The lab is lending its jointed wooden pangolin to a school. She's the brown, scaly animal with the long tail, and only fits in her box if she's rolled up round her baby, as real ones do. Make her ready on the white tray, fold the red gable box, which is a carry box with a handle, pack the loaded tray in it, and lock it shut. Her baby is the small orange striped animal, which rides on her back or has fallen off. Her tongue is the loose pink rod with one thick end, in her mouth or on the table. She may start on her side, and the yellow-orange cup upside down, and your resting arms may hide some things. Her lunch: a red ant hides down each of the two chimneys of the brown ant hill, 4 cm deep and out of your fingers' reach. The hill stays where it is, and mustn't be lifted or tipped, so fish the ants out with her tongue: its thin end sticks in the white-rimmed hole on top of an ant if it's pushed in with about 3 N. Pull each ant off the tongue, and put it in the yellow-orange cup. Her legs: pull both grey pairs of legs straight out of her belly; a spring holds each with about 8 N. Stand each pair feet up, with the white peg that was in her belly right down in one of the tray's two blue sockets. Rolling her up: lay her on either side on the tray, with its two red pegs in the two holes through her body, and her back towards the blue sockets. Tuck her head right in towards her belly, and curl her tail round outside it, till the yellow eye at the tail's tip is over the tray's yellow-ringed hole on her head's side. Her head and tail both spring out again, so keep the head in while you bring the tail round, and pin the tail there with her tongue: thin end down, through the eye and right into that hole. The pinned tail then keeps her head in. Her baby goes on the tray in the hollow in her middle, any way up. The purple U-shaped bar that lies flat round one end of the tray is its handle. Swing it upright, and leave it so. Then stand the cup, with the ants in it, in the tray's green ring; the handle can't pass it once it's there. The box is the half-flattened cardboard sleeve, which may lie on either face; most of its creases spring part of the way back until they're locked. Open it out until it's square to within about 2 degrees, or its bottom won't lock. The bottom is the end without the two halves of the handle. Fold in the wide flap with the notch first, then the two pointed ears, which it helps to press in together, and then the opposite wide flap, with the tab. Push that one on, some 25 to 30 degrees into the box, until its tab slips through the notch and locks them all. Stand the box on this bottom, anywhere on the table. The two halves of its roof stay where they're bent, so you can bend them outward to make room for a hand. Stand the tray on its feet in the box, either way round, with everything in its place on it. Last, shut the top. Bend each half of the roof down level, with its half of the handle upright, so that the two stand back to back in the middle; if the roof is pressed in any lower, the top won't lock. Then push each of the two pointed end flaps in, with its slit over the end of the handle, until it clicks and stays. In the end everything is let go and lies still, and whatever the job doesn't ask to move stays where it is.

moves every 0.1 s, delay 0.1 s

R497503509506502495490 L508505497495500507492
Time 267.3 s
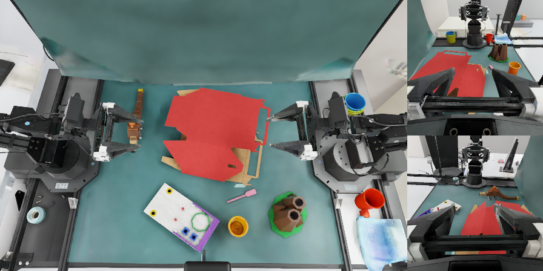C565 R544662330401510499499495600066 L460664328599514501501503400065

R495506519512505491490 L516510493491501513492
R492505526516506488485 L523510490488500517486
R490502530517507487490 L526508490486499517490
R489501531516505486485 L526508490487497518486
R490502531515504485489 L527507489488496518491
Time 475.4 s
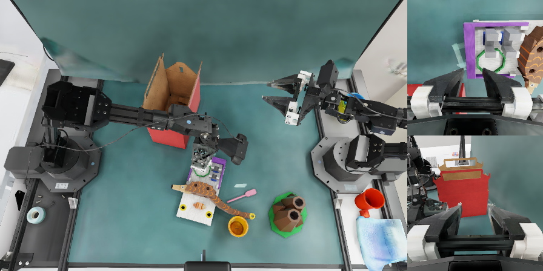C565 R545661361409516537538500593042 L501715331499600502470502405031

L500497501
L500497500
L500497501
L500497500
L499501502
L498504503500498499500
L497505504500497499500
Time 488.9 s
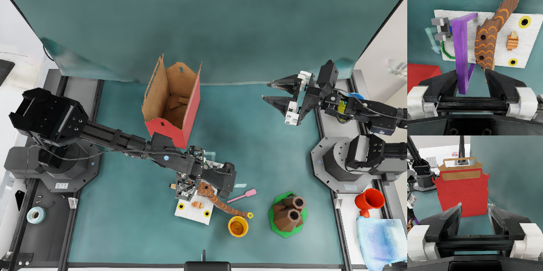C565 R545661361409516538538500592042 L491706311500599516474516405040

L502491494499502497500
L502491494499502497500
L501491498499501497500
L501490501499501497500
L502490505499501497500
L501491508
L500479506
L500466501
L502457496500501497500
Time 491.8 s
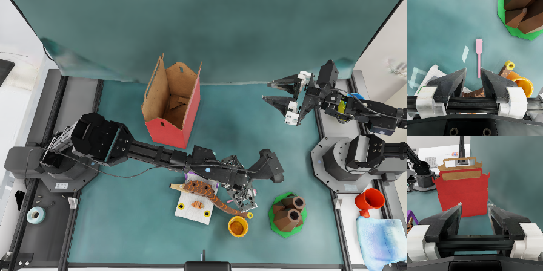C565 R545661361409516538538500592042 L530707303524596513534504406023

L506507492500501496500
L505505494500501497500
L502502494
L500502494
L500503495
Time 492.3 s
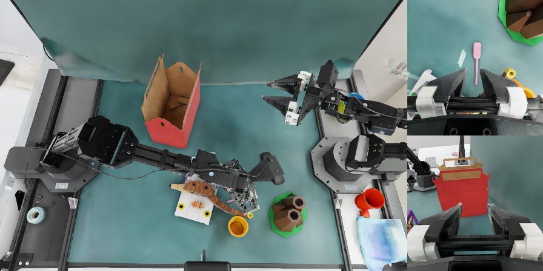C565 R545661361409516538538500592042 L532712302526596513536503407023

L500505494
L500504494
L499503495
L500502495
L500500494
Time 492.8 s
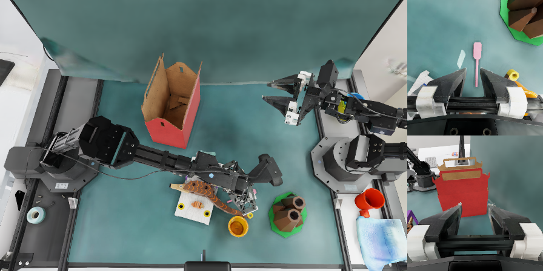C565 R545661361409516538538500592042 L532716302526596513536503407023

L500497494
L500496494
L500496495
L500495494
L500494494
L500495495
L500495494
L501495494
L501493494501502498500
L501494494
L501494494
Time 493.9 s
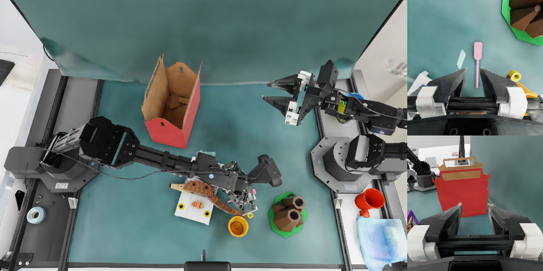C565 R545661361409516538538500592042 L532717302525596513536503407023

L501494494
L501494493
L501494493
L502498493496502499500
L503502493492502500500
L504505494490502501500
L505504500490501501500
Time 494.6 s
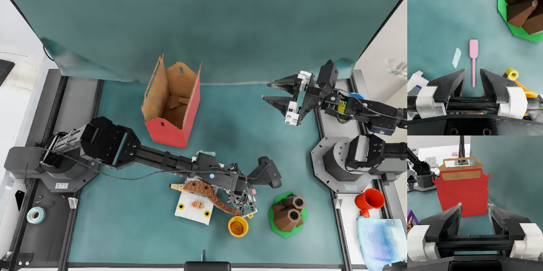C565 R545661361409516538538500592042 L531719300524597507535499406023

L507501501492501500500
L507498499492501499500
L507497497493501499500
L507497496492501499500
L506497496494501499500
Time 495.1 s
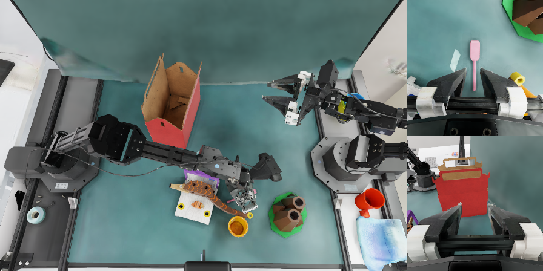C565 R545661361409516538538500592042 L532724301519598496535489407023

L506494497497501498500
L505491498499501497500
L504490496500501497500
L504490497500501497500
L504489497500501497500
L504490496499501497500
L504490495499502497500
L504490496500502497500
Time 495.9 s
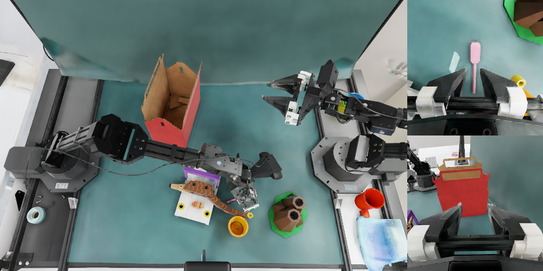C565 R545661361409516538538500592042 L532726301518598492536486408023

L504490497500501497500
L504490497
L504490497
L504490497
L504490497
L504490497
L503490497
L502491497
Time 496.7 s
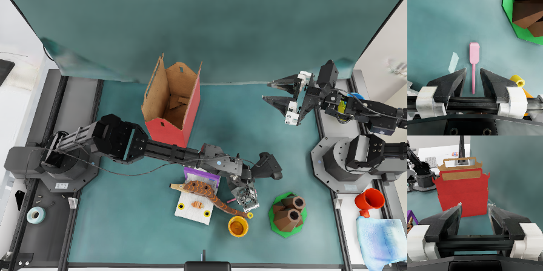C565 R545661361409516538538500592042 L533725301519598492535486408023

L502492497
L502491497
L502492497
L502491497
L502491497
L502492497
L502492497
L502492497
L502492497
L502494497
L501498497
L501500498
L500503498
L498506498
L497508498
L496508498
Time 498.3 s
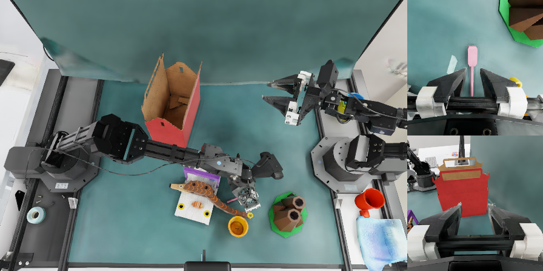C565 R545661361409516538538500592042 L534725301522597492535484408023

L496506498
L496506498
L496505498
L496505498
L496505498
L496505498
L496505498
L496505498
L497504499
L497504499
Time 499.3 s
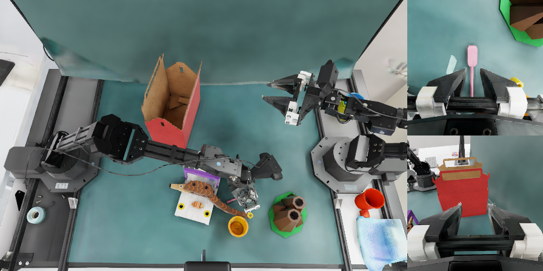C565 R545661361409516538538500592042 L534726301522597492535484408023

L497504499
L498503500
L497504499
L498503499
L498503499
L498503499
L498503499
L498503499
L498503499
L498503500
L498503500
L498504500
L498505500
L498506500
L498506500
L499506500
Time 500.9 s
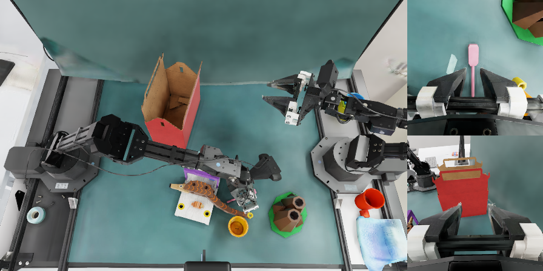C565 R545661361409516538538500592042 L533728301521597492535485407023

L499506499
L499505499
L499504500
L499504500
L499503500
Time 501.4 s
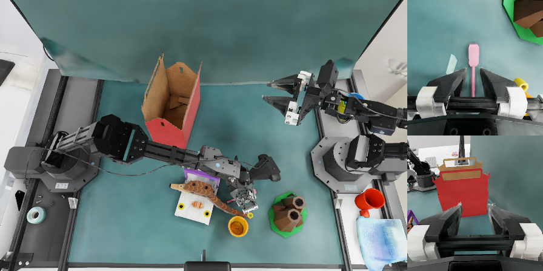C565 R545661361409516538538500592042 L533728300521597492534485407023

L499503500
L499503501
L499503500
L499503500
L499503500
L499503499
L499503499
L499503500
L499503500
L499503500
L499503500
L499505500500500501489
L499506501500501501489
L499505499500500500481
L499505501500500501487
L500504500
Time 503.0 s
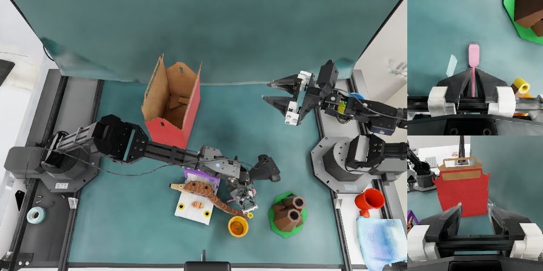C565 R545661361409516538538500592042 L533729301522597492534485407004

L499504500
L499504501
L500504500
L500504500
L500504500
L500504500
L499505501
L499504500
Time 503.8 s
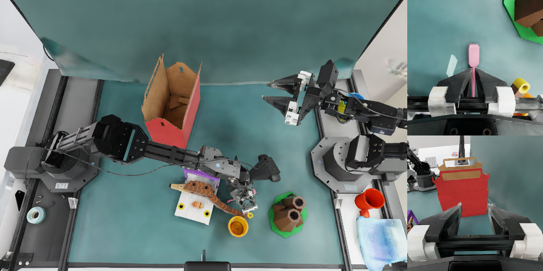C565 R545661361409516538538500592042 L533729301521597492534485407004

L499497500
L499490501
L500485502
L501479503
L503473502
L504468502499500497497
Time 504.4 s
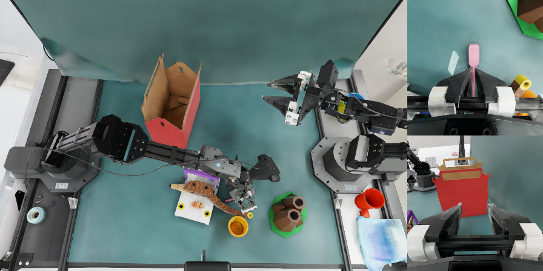C565 R545661361409516538538500592042 L531728301517598492534487407004

L505463502499499496497
L506460503499499495497
L504452504499499495497
L502446506500499495497
L501440508500499495497
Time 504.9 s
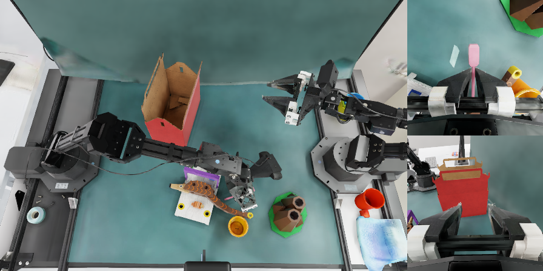C565 R545661361409516538538500592042 L530720301516598492534487407004

L499437508499499495497
L500450508499499496497
L496452510499499495497
L491451512500500494497
L491456510500500494497
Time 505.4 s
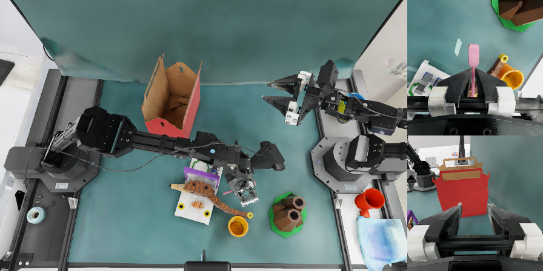C565 R545661361409516538538500592042 L528704302518598492533486407004

R501503485501495501500 L485460511501502491497
R501507470502490503500 L478465512503505488497
R501509459502486504500 L475462513503506485497
R501510456502484504500 L472462513503506485497
R501511456502483503500 L469466512503507485497
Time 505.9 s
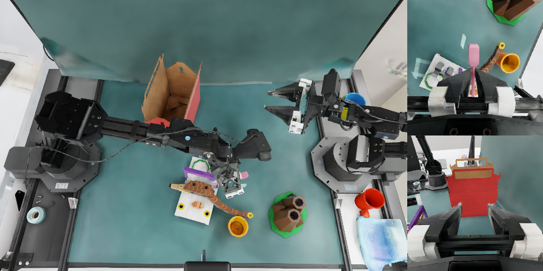C565 R546663353405512529529500596042 L520690305530595493524485404004

R501510458502483503500 L469468512503506485497
R502511459502483502500 L468471511503506486497
R502511458502483501500 L466474510503506487497
R502511460501483501500 L467477509503505488497
R502512458500482500500 L479485507502503492497
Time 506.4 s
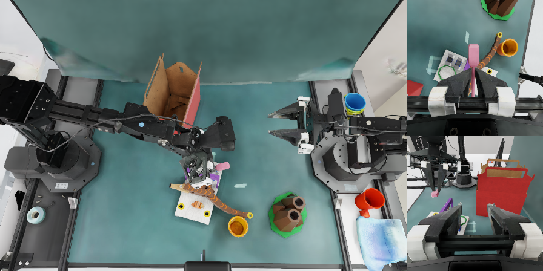C565 R546666336400508506506498600042 L506679309547588492511486402004

R503512457500481499500 L491492505501501496497
R502512462501484499500 L498498503
R491510473501490499500
R479509483500496498500 L500499503
R471507487498498498500 L500498502
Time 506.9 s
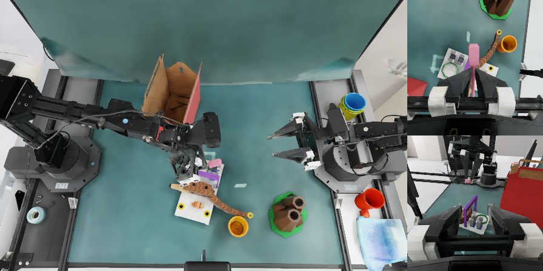C565 R545670322401508486485496599042 L502677310550586492509486401004

R468502489497499500500 L500498502
R469500490 L501498501
R473498490 L501498501
R478498491
R486497494
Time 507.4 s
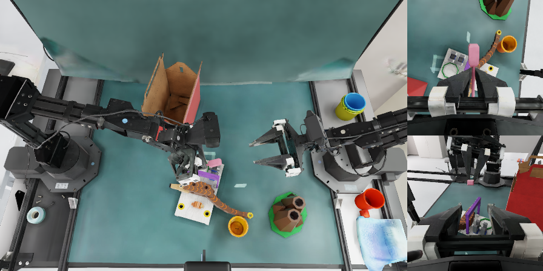C565 R533672319402509485485498599042 L502676310551586492509486401004

R489497494 L501498501
R489496493 L501498501
R489497493 L501498501
R490496493
R491497494
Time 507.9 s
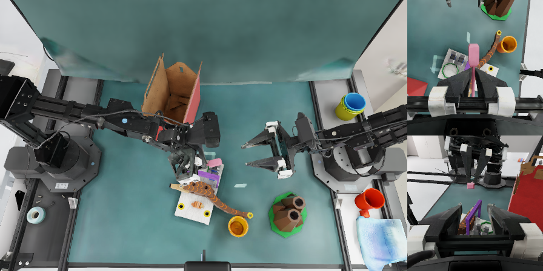C565 R528673318402509485485499599042 L502676310551586493509486401004

R491496493
R491496493
R494496494
R497496495
R499496495
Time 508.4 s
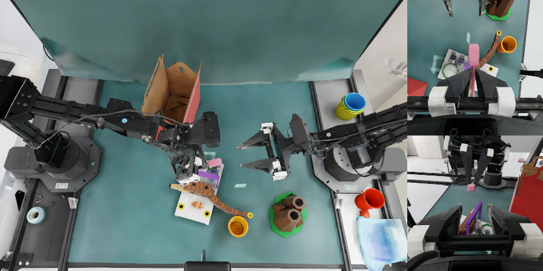C565 R525673317402509485485499599042 L502676310551586493509486401004

R499496496
R499495495
R499496495
R499495495
R499496495
R499496495
R499496496
R500495496
R500495495
R500495495
R500495495
R500495496
R500495496
R500495496
R500495495
R499495496
R491494495500499500494
R483493493501499498494
R478493492501499497495
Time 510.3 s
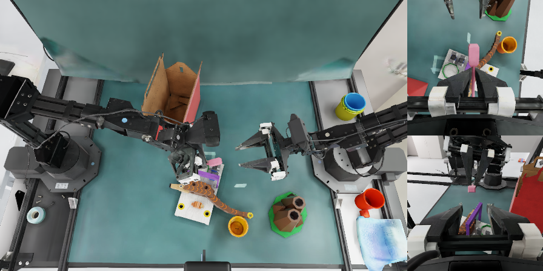C565 R524673317402510485485499599039 L502676310551585493509486401004

R477493492501499496500
R478494492500498497500
R480495492
R484495493
R486496494
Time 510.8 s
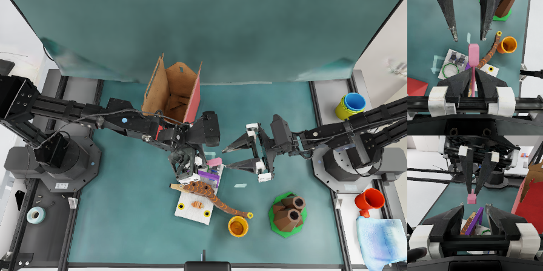C565 R515672315402515485485499599036 L502676310551585493509486401004

R488497495
R489496495
R491495495
R492494495
R492494495
